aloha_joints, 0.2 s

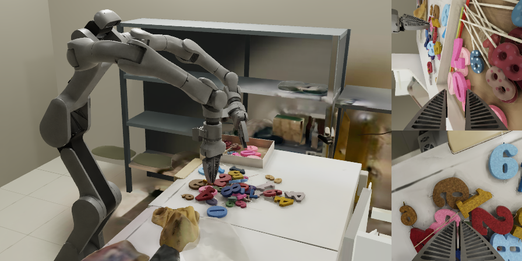R joints 54 -28 -133 -79 9 20 57, 533 -154 43, 0 -1 -100, 45 89 -1, 5. L joints -25 65 114 -59 41 -49 33, 573 247 58, 43 -75 -50, -25 43 -87, 37. Camera 1018 -1670 832, -32 88 -34, 94 34 0
[-0.430, 1.127, 1.986, -1.038, 0.709, -0.858, 0.576, 0.31, 0.942, -0.490, -2.317, -1.382, 0.159, 0.340, 0.987, 0.04]

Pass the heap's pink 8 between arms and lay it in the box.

[-0.430, 1.127, 1.986, -1.038, 0.709, -0.858, 0.576, 0.32, 0.930, -0.486, -2.318, -1.373, 0.153, 0.339, 0.977, 0.04]
